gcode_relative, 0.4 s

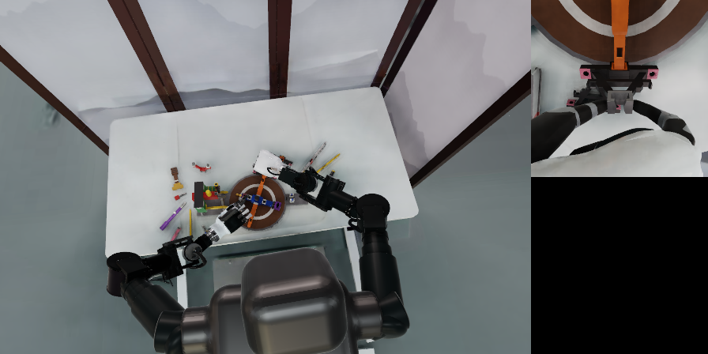R 517 -1 94, 24 -6 -97, 35 94 3, 22, tips -30 132 183, -35 170 191, -34 130 137, -57 133 135, -75 133 133. L 381 77 171, 50 -53 68, 66 -28 -70, 27, tips 47 128 182, 54 171 190, 48 129 136, 70 130 131, 89 132 128. Camera 40 19 1244, 36 -2 -93, -8 -100 -2

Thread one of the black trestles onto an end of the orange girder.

T1 G91 G1 X-1.1 Y0.1 Z-0.4 A0.0 B0.0 C0.0 S0.0
T2 G91 G1 X0.0 Y0.0 Z0.0 A0.0 B0.0 C0.0 S31.6
